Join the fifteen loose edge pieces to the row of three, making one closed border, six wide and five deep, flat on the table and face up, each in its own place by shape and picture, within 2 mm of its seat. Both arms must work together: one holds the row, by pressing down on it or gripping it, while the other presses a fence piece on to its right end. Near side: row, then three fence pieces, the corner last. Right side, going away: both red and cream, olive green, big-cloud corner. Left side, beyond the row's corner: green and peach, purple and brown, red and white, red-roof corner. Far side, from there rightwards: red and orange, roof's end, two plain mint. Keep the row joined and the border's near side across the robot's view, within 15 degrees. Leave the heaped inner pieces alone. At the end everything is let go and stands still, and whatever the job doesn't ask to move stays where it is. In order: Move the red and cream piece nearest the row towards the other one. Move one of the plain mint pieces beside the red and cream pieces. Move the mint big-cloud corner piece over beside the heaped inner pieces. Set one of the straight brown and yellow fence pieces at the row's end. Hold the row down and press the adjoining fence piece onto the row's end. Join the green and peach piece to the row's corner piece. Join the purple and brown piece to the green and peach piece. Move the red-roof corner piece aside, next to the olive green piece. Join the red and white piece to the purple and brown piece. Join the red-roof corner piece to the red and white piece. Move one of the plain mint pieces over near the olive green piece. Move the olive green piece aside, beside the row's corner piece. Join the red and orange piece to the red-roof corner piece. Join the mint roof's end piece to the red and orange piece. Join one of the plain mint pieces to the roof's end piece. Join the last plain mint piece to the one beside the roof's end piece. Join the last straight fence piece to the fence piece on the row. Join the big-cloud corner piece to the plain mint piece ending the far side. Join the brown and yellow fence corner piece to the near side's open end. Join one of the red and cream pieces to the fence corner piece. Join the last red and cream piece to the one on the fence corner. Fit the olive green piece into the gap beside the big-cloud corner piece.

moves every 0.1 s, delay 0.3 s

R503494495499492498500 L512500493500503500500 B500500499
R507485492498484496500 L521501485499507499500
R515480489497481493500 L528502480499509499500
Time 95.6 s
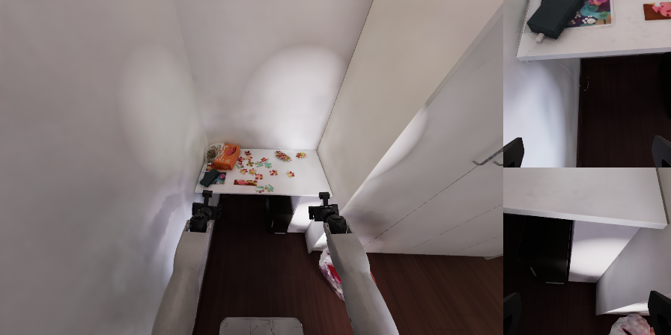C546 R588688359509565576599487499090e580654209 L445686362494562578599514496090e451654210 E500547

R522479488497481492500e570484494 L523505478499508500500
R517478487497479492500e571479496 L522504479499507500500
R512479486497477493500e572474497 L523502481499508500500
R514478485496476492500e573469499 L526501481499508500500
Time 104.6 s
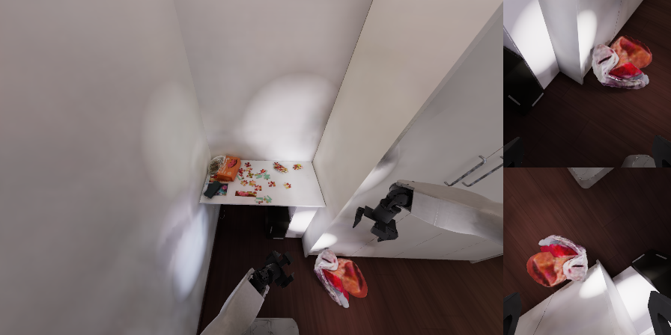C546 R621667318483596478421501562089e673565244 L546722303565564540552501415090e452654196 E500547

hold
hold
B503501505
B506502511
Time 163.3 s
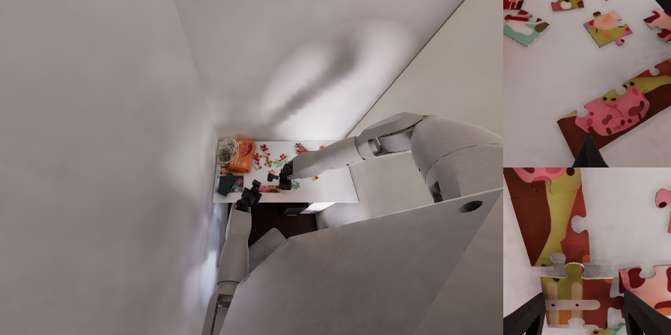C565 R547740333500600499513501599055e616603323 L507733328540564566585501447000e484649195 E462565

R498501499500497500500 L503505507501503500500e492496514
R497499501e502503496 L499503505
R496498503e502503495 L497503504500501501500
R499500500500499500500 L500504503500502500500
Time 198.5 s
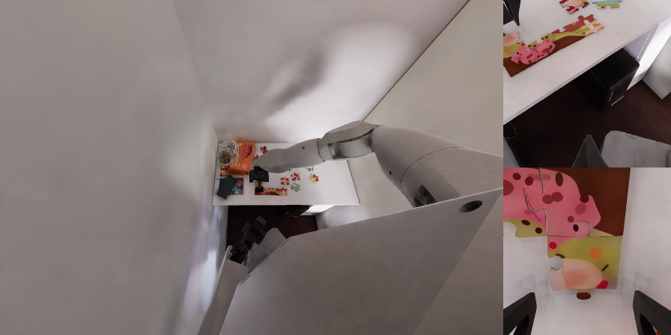C564 R512740339502600500400502499068e591614323 L514713274547562563580501440000e470641140 E462565

B515487500
B515487500
B515487500
B515486500
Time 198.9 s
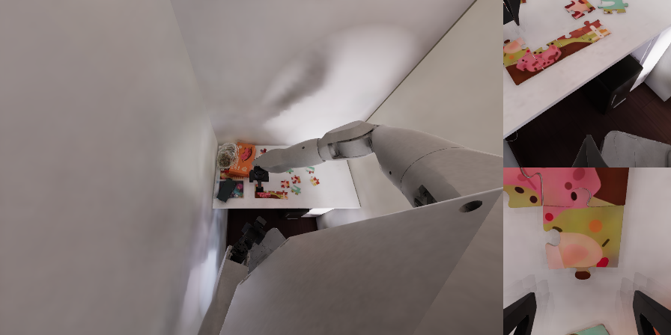C564 R513737344502600500400502500068e592611327 L515709279547562562579501439000e469637145 E462565

B515486500
B515486500
B515487500
B515487500
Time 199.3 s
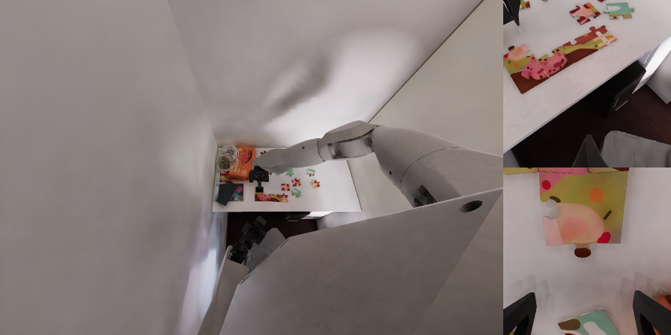C564 R512739346502600500400502500068e591613329 L514711282547562562579501439000e468639148 E462565

B515487500
B515487500
B515486500
B512489500
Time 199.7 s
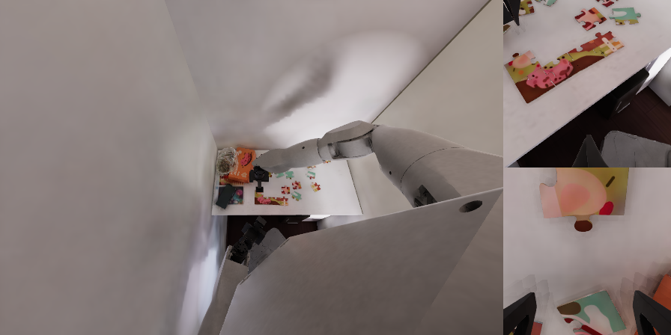C564 R511740343502600500400502500068e590614326 L512712278547562562579501439000e467640145 E462565

B508492500
B504496500
hold
hold
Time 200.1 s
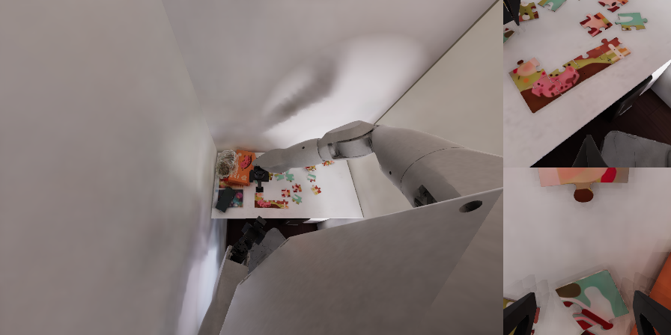C564 R512738340502600500400502501068e591612322 L514711275548562562579501439000e468639141 E462565

hold
R504492512500496500495
R506485524500493500495
R509485538501493500495
R510489543501494501500
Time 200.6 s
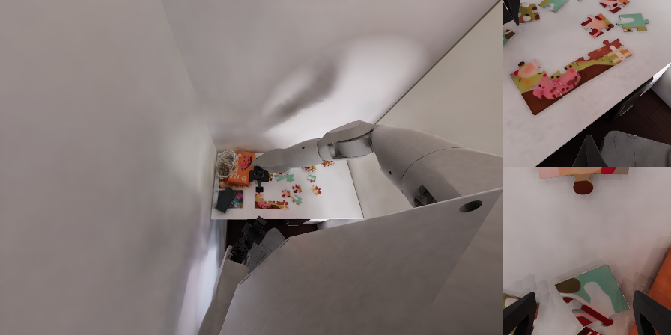C564 R509740342502600499400502500067e587613325 L509713277548562562578501438000e462641144 E462565

R511494540501495500500
R512497537500495499500
R511499536500494499500
R510499536501494500500e494500501
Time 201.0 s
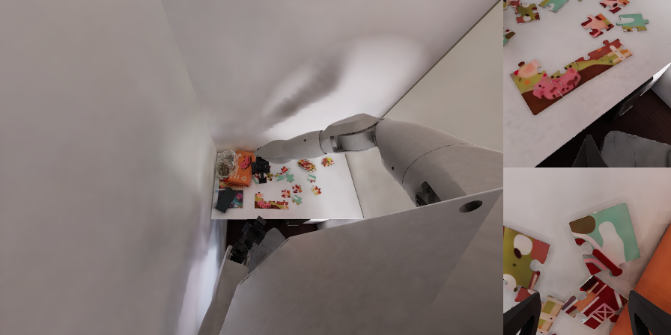C564 R512735358501600500400501491062e587610328 L509713277548562562578501438000e462641144 E462565

R507499535500494500500e492501500
R506500530499495500500
R508502524500495499500
R505506517500494500500
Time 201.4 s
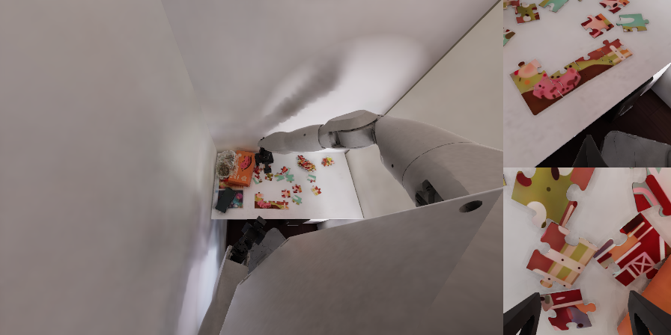C564 R517735373501600500402501483062e585609330 L509713277548562562578501438000e462641144 E462565

R503509512500494500500
R502509509500495500500
R500507505500497500500
R500506502500497500500
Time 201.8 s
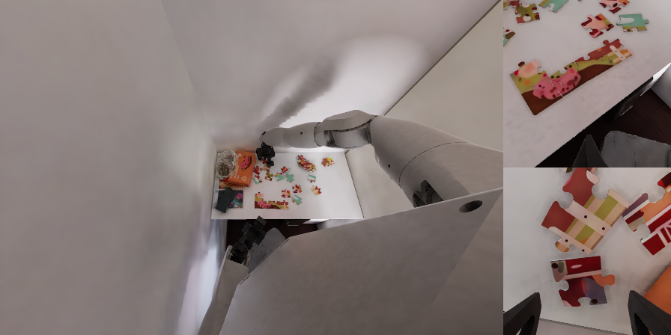C564 R520737381502600501403502475062e581609330 L509713277548562562578501438000e462641144 E462565

R500506499500496500500
R500507498499496499500
R500507497499497499500e494508493
R499507497500497500500e496508493
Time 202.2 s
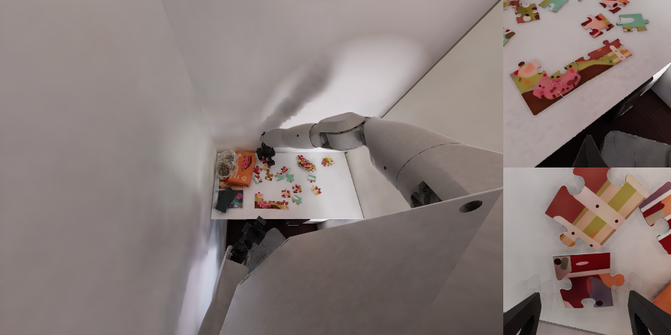C564 R520740382501600501404501471062e577611329 L509713277548562562578501438000e462641144 E462565

R500507496
R505507495
R504503496
R501500498
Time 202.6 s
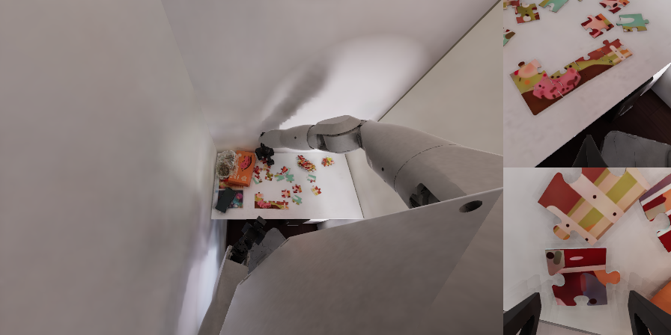C564 R519742383500600501406501467062e575613328 L509713277548562562578501438000e462641144 E462565

R501500498
hold
hold
R501503499500499500506
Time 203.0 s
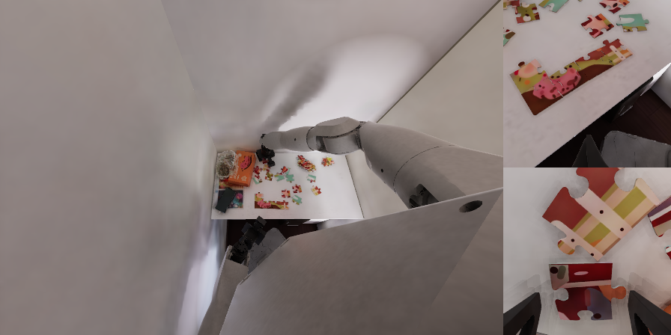C564 R520743382501600501406501467062e575614327 L509713277548562562578501438000e462641144 E462565

R500505498500499500506
R499507498
R497507497
R499505496
R500503496
R500501499
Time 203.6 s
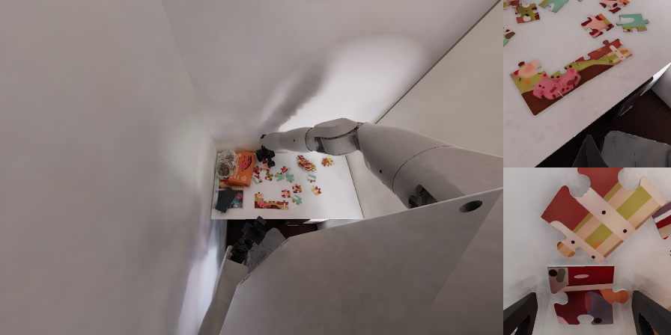C564 R520745383501600501406501466067e573614326 L509713277548562562578501438000e462641144 E462565

hold
hold
hold
hold
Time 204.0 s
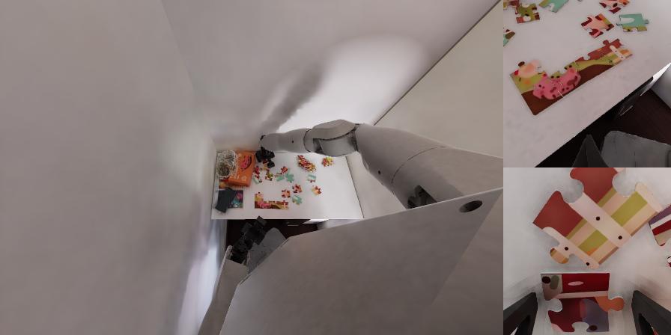C564 R519745382501600501406501466067e572615326 L509713277548562562578501438000e462641144 E462565

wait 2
R501500499500500500495
R501501499500500500495
R501501498499500500492
R499500498500500500492
R498500498500500500492
R499500498500500500492
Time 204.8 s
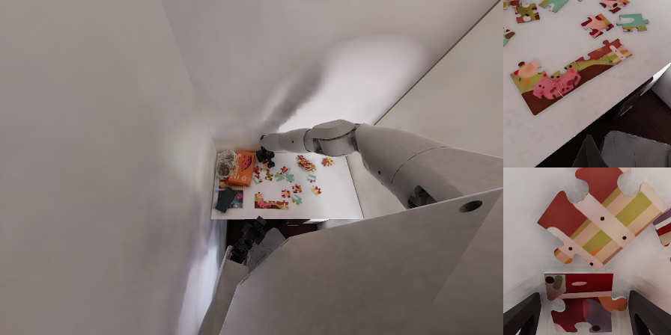C564 R520745382502600500406502466059e572615326 L509713277548562562578501438000e462641144 E462565

R500500498500500500492
R500500498500500500495
R500500498500500500495
R500500498500500500506
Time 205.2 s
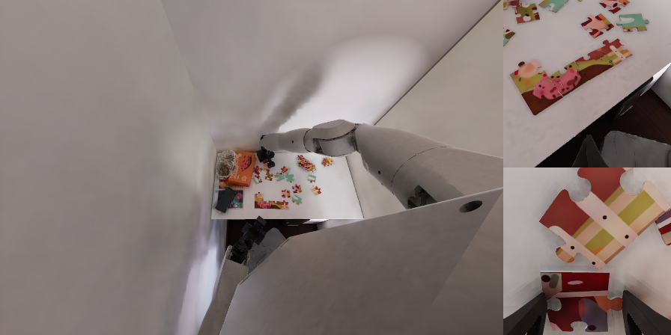C564 R520745382502600501406502466053e572615326 L509713277548562562578501438000e462641144 E462565

R499494502
R497488505
R499478492500508500500
R501469480500517500500
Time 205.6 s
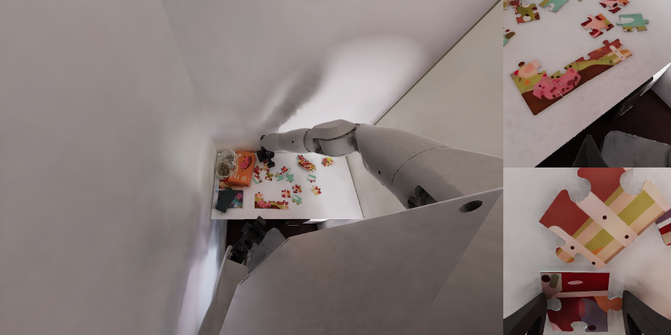C564 R520745382502600501406502466053e574614326 L509713277548562562578501438000e462641144 E462565

R505474473500518501500
R512486470500515500500
R512494469500512499500
R506496481500526500500
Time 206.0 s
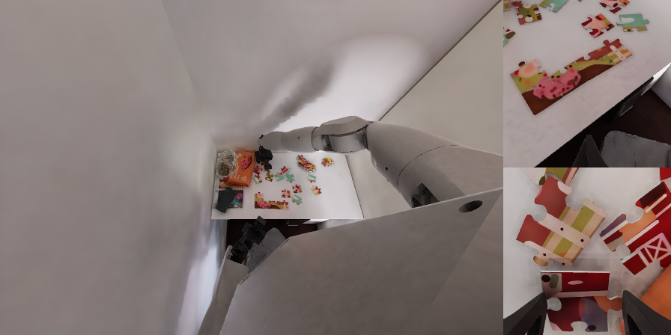C564 R516736374500600500401500483053e583612327 L509713277548562562578501438000e462641144 E462565

R499496497501540500500
R499496505501545500500
R499497504501545500500
R502498486501531500500
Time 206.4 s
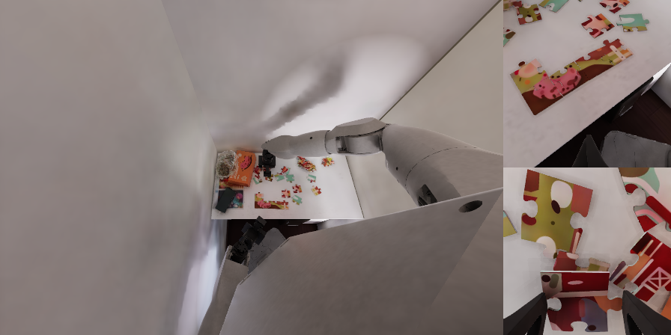C564 R521737364502600500402502521053e593613324 L509713277548562562578501438000e462641144 E462565

R505500468500518499500
R506501461498512500500
R506499466499512500500e517499494
R505496470500513500500e516498494
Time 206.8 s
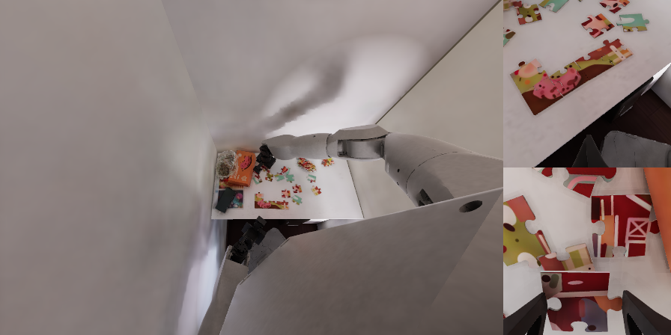C564 R519735360502600501423501564053e596616320 L509713277548562562578501438000e462641144 E462565

R503494477501513500500
R500497475501514501500
R502501471500514500500
R505503473499512500500
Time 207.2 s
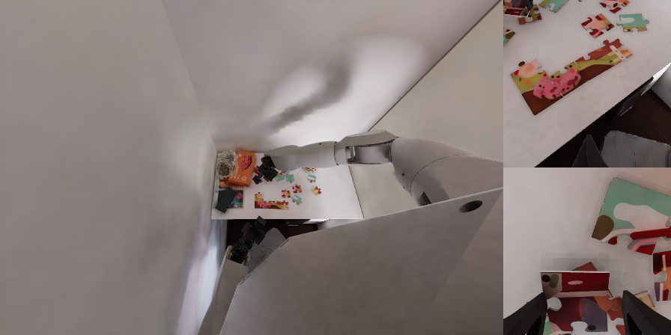C564 R521736345502600499437502577053e602618315 L509713277548562562578501438000e462641144 E462565

R503508484499511500500
R500510495500511500500
R498510499501511500500
R496507500501509501500
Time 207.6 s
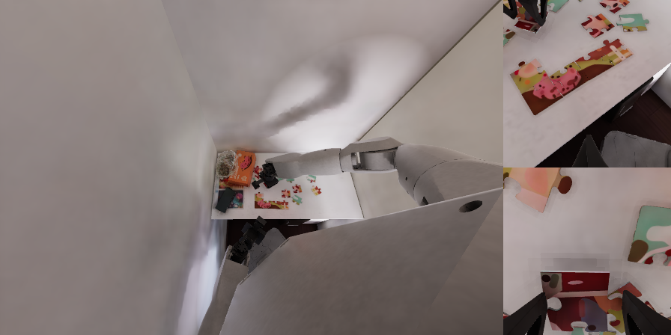C564 R523738334502600498452503588053e605621310 L509713277548562562578501438000e462641144 E462565

R498506500500507501500
R500506502500508500500
R501506503500508500500
R499506503500508500500
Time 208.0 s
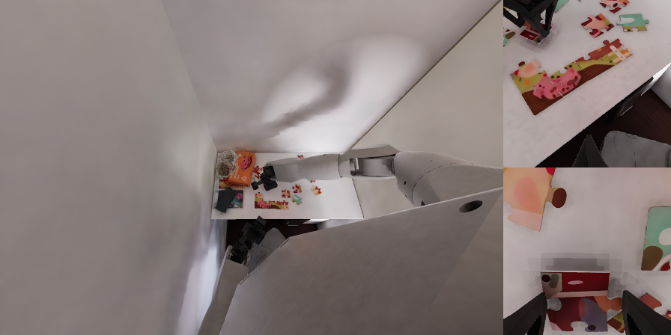C564 R521742334501600499463501593053e605624306 L509713277548562562578501438000e462641144 E462565

R498505503500508500500
R498502504500505500500
R498499504
R499497505
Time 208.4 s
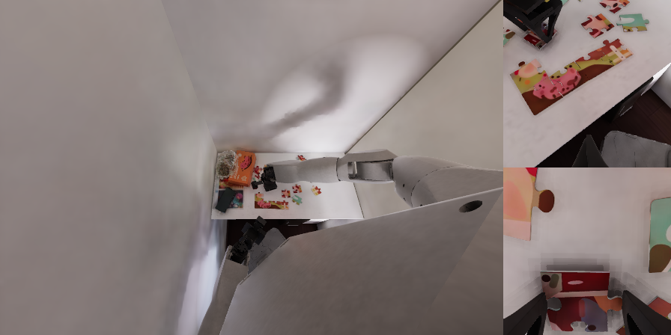C564 R522745334501600499474502597053e604626304 L509713277548562562578501438000e462641144 E462565

R499497505
R499497505
R499498505
R499498503
R500498502
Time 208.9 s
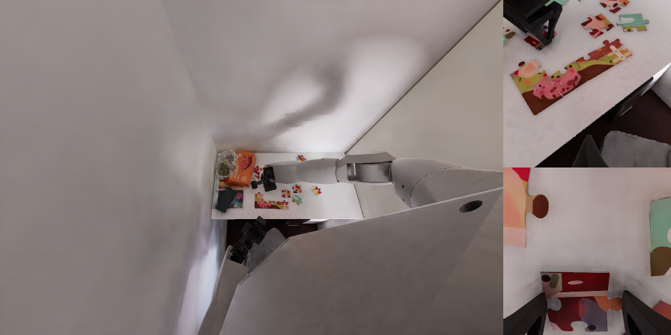C564 R522745334501600498476502597053e603627303 L509713277548562562578501438000e462641144 E462565

hold
R499499501500500500514
R500499500500500500514
R501493501500500500509
R501487503
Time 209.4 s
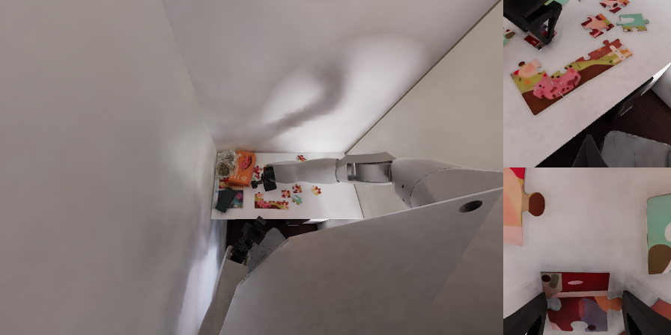C564 R522745334501600498476502597057e603627303 L509713277548562562578501438000e462641144 E462565

R502483507501492501500
R506483514501484500500
R504488515501470500500
R500492512501461501500
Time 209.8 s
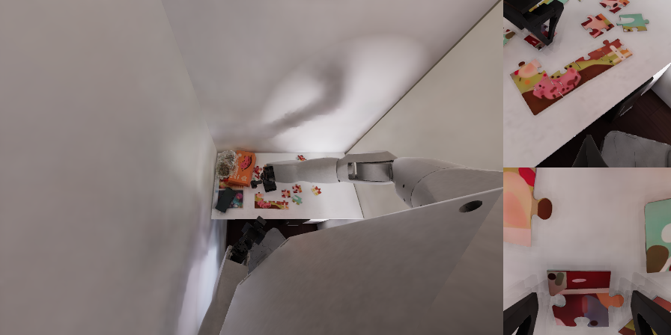C564 R522742333501600498473502596066e604625305 L509713277548562562578501438000e462641144 E462565

R496493509501458502500
R496494507501458502500
R497495505500457501500
R497495505500457501500
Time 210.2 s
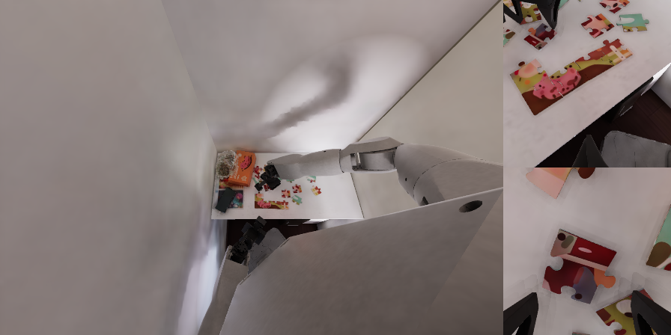C564 R524740337501600499428502570066e605618313 L509713277548562562578501438000e462641144 E462565

R498495507500458501500
R498495507501458501500
R498499504501473500500
R498502501501488500500e493496506
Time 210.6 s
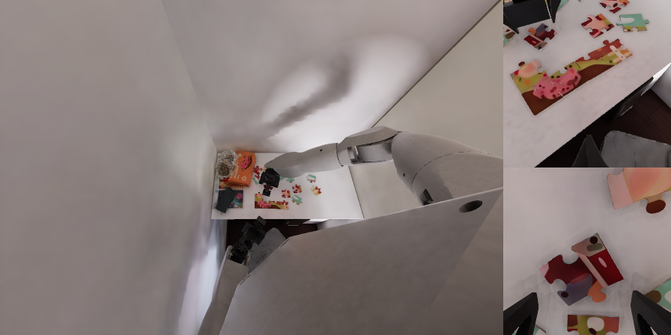C564 R524740336501600498401501513066e602614319 L509713277548562562578501438000e462641144 E462565

R498504499501493500500
R501506495501493499500
R498505496501493500500
R500506495500494499500
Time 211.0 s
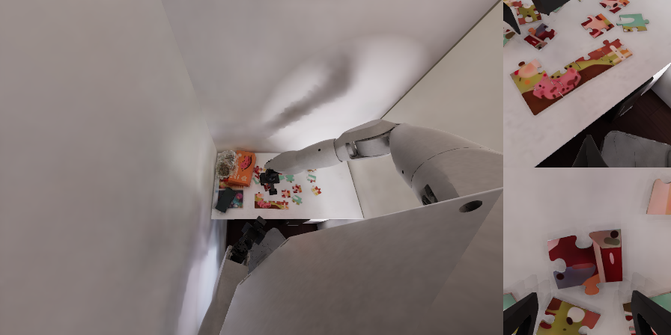C564 R524741338501600500401501485066e600612323 L509713277548562562578501438000e462641144 E462565

R501503497500497499500
Re501502497
hold
hold
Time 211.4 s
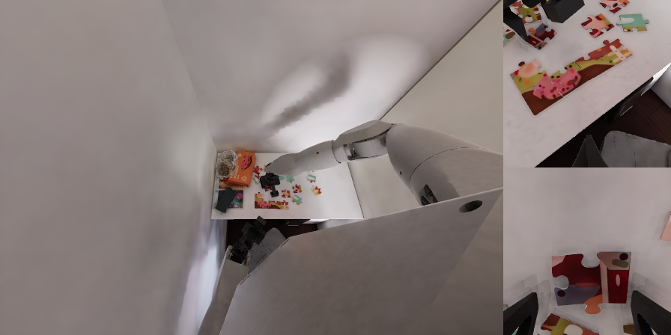C564 R525743336502600500402502479066e599612322 L509713277548562562578501438000e462641144 E462565

R502501498
R502501497
hold
hold
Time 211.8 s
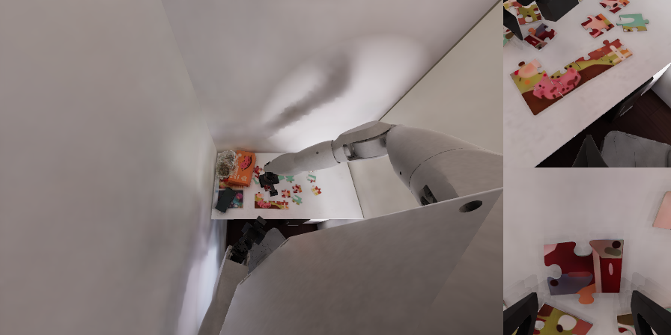C564 R523743337501600501402501478066e599613322 L509713277548562562578501438000e462641144 E462565

hold
R500502498
R501504498
R501506497
R501507496
R501506496
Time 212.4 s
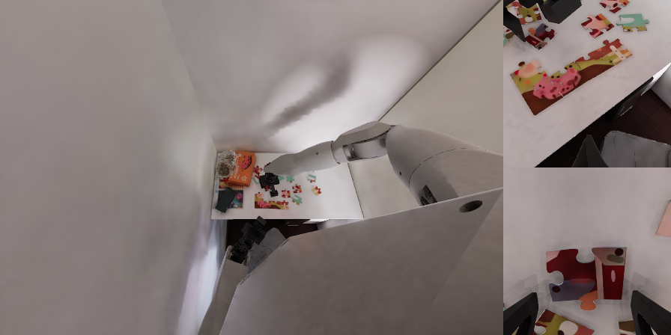C564 R524743336502600501402502478066e599613322 L509713277548562562578501438000e462641144 E462565

R501503498
hold
hold
hold
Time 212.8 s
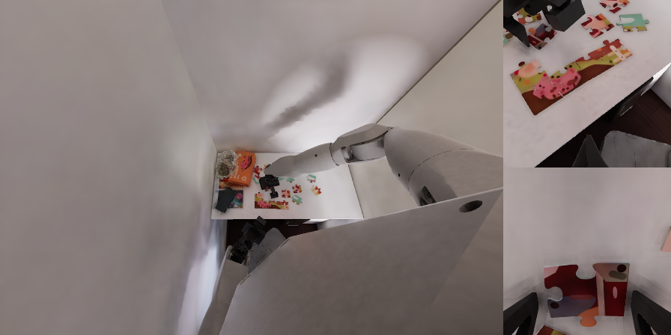C564 R524745335502600501403502478066e598614321 L509713277548562562578501438000e462641144 E462565

R501501500500500500495
R501501500500500501495
R501501500500500500492
R501501499500500500492
R501501499500500500492
R501501499500500500492
